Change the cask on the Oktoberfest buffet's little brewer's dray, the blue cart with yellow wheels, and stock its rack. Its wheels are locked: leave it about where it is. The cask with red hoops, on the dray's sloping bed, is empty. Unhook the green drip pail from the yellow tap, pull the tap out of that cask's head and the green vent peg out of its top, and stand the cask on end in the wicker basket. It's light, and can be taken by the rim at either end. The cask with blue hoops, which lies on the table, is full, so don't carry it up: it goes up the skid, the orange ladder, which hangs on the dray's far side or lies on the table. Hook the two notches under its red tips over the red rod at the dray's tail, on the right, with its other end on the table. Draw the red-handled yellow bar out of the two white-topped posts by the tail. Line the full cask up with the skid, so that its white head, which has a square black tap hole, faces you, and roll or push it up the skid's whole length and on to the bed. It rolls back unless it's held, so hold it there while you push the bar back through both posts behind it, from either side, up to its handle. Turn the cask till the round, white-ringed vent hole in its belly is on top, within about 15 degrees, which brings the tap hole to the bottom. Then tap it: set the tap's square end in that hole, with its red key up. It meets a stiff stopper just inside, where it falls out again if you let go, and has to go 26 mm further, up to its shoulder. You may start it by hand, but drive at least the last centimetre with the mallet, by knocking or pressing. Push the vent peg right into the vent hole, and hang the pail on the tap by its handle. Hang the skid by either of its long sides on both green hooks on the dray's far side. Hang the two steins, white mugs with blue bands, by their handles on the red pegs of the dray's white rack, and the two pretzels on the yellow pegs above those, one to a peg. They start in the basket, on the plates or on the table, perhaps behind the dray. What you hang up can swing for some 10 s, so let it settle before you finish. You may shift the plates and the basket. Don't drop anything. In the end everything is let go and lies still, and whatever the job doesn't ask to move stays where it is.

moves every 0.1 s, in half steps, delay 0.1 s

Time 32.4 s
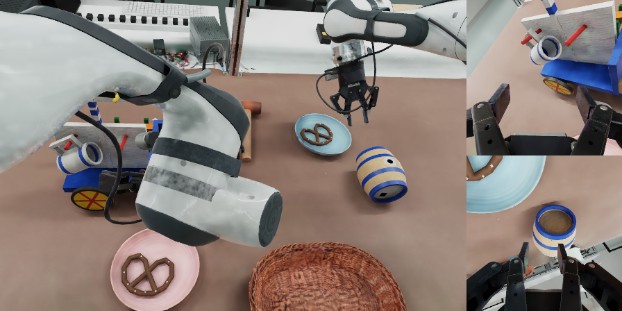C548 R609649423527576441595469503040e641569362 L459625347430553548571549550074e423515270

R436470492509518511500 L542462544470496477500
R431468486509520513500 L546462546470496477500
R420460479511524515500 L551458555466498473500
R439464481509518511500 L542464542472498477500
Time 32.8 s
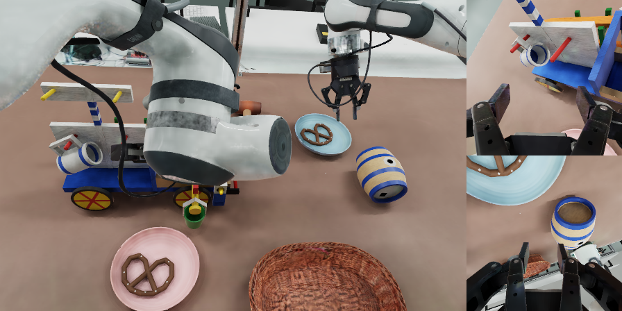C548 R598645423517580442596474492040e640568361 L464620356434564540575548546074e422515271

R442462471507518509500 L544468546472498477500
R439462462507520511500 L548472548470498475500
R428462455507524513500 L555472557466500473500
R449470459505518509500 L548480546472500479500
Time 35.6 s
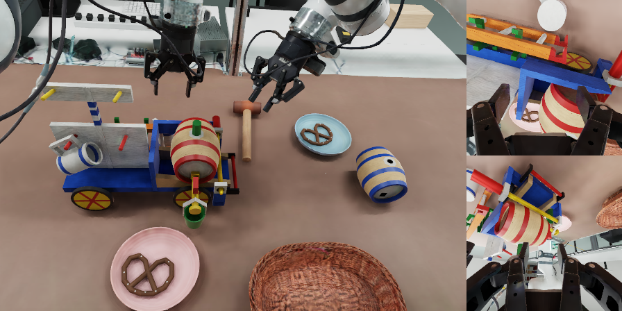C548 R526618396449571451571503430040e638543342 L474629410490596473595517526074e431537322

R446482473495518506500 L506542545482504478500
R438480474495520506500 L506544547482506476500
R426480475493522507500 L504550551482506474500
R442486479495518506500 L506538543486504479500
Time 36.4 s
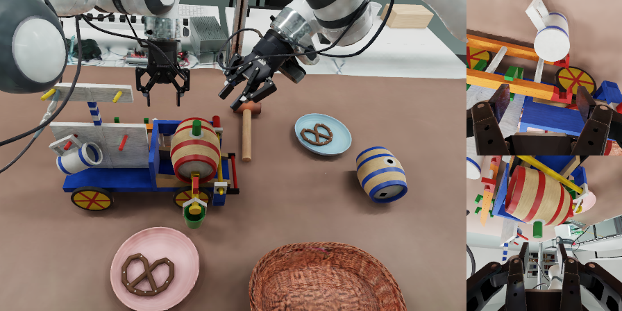C548 R506615389437564455559502419040e634544339 L465649421503590456596509526074e428559340

R459524488498510502500 L515546539490504479500
R470524493500506502500 L521544530492504479500
R478522498 L524538522494506481500
R480520500 L524530518494506481500
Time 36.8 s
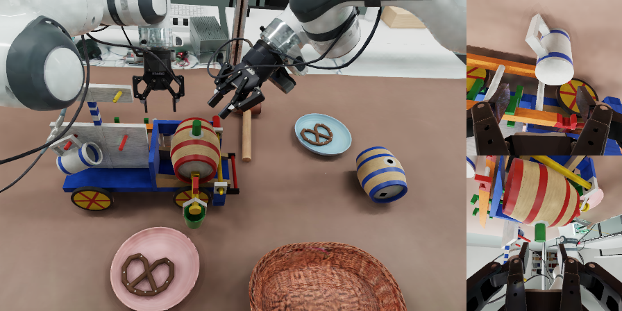C548 R503619387436563456558501418040e632546340 L463659425507587452596506526074e428571346

R482516500 L527518516495506484500
R484508501 L529510511497506484500
R488502501 L530506507499506486500
R490498503 L530502503501506486500
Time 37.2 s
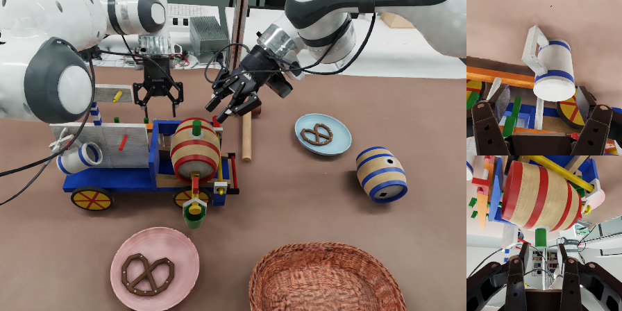C548 R502621387436563456557500418040e631547340 L463664426508586450596505526074e428577348

R490496503 L530498501501506486500
R492498503 L530500501501504486500
R492498501 L530502501501504486500
R492500501 L528504498501504488500
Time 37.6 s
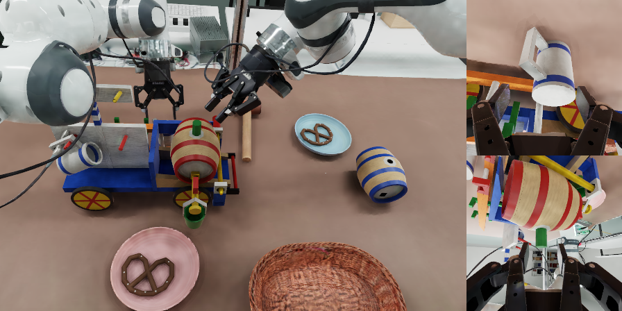C548 R502621387436563456557501418040e631547340 L464666425509586449597505526074e428579348

R492500501 L528500500503504488500
R492500501 L528496500503504488500
R492500501 L528490500503506488500
R492500501 L526486500501506488500
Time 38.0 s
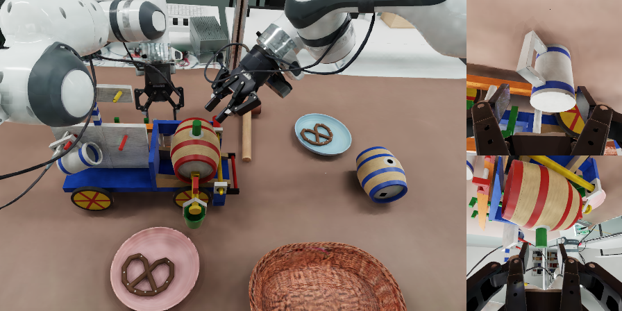C548 R501621387436563456557501418040e631547340 L464668425509586450596505526074e428579348

R494500501 L526484500501506488500
L526484500501506488500
L526484500501506488500
R504500502 L526484500501504488500
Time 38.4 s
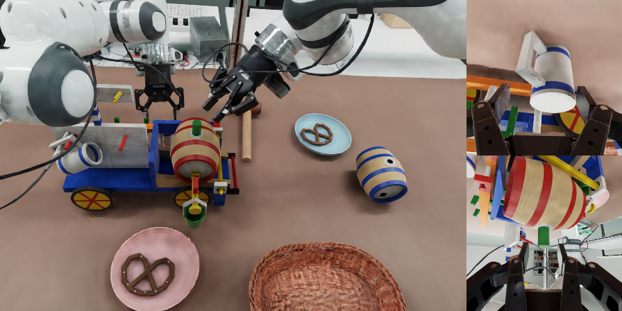C548 R500621387435563457557502418040e631547340 L464668425509586450597505526074e428579348

R504500500 L526484500501504488500
R504500500 L522486502503504490500
R504500500 L518486502503504492500
R504500500 L518486502503504492500
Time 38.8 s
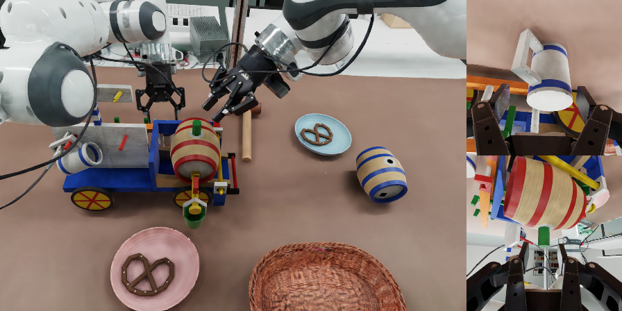C548 R500621387435563457556502417040e631547340 L465668425511586450597503525074e428579348

R504500500 L518486502503504492500
R504500500 L518486502503504492500
R504500500 L516486501503502494500
R506500501 L516486501503502494500
R504502500 L516486501503502494500
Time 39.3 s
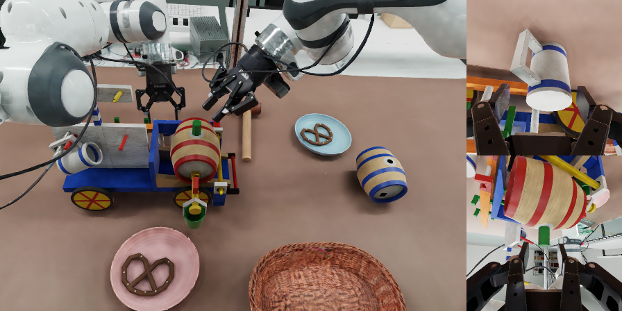C548 R500620387435563457556502417040e631547340 L465668425511586450597503525074e428579348

R504502498 L516486501503502494500
R504504498 L516486501503502494500
R504504498 L516486501503502494500
R504504498 L512488499501504494500
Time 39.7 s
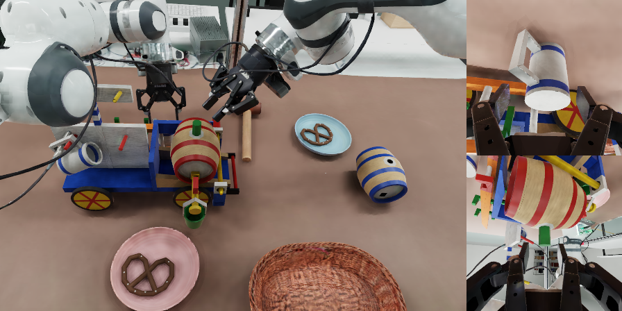C548 R500620388435563457556502417040e631547340 L466667426512586450597501525074e428579348

R504504498 L508490497
R504502498 L504496496
R504502496 L502498496
R504502496 L502498496
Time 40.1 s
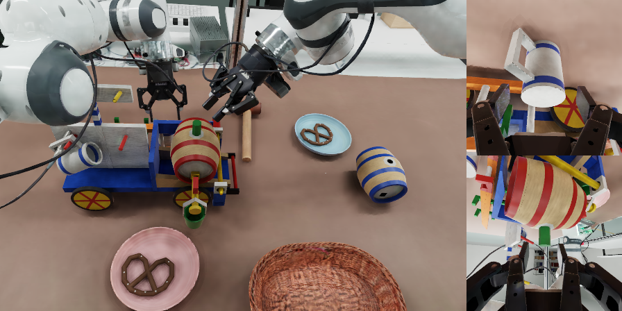C548 R500620388435563457556502417040e631547340 L467666426513586450597499524074e428578348

R504502496 L502498496
R504502498 L502498496
R504502498 L502498496
L502498496
L502500496
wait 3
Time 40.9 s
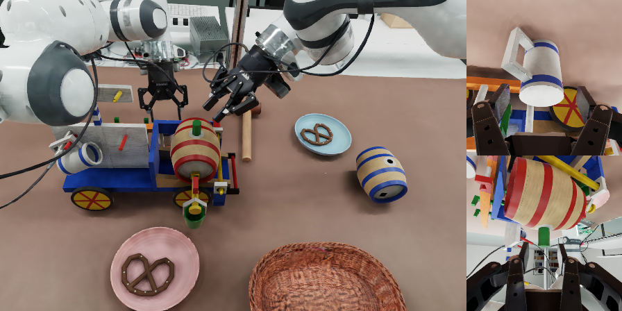C548 R500621387435563457557502418040e631547340 L467666426513586450597499523074e428578348

L496500498
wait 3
R493506493 L499510494
R483514486 L501522488
R485514489 L501522488
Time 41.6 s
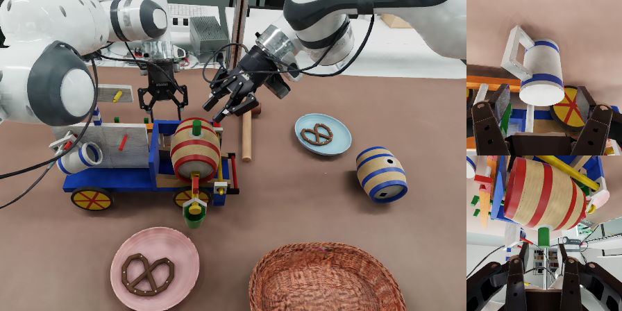C548 R500621386435562457557502418040e631547340 L467667424513585449597499523074e428578348

R481520486 L501526488
R479522490 L501524488
R477524490 L501520488
R478522494 L501514490
